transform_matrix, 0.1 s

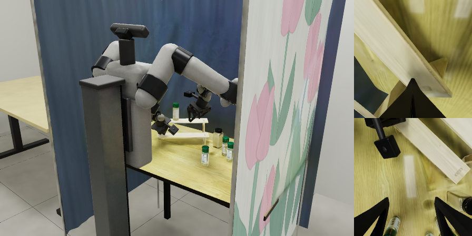R 406 -16 198, 4 43 -90, 100 -9 0, 64. L 400 194 61, 46 21 -86, -89 6 -45, 0. Camera -861 -931 768, 73 59 -34, 63 -78 0
right matrix: 0.082 0.996 0.043 0.406 0.896 -0.093 0.434 -0.016 0.436 0.003 -0.900 0.198; gripper: 0.064
left matrix: 0.043 -0.889 0.456 0.400 -0.975 0.061 0.212 0.194 -0.216 -0.454 -0.864 0.061; gripper: 0.000

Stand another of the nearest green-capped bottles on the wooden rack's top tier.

right matrix: 0.092 0.995 0.035 0.369 0.899 -0.098 0.427 -0.078 0.428 -0.008 -0.904 0.179; gripper: 0.066
left matrix: 0.038 -0.899 0.437 0.395 -0.978 0.056 0.201 0.193 -0.206 -0.435 -0.877 0.056
